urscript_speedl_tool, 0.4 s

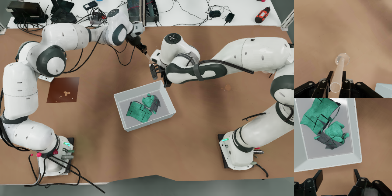R 112 935 572, -3 100 0, -21 -1 98, 66. L -8 975 828, 46 88 4, 64 -30 -71, 19. Camera 1145, 1 90 44, 100 -1 0

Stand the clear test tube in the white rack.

speedl(in_tool([-0.012, 0.155, 0.015, -0.08, 0.10, 0.75]), a=5) # right
rq_move(25) # right
speedl(in_tool([0.001, -0.012, -0.219, 0.07, -0.04, -0.06]), a=5) # left
rq_move(255) # left
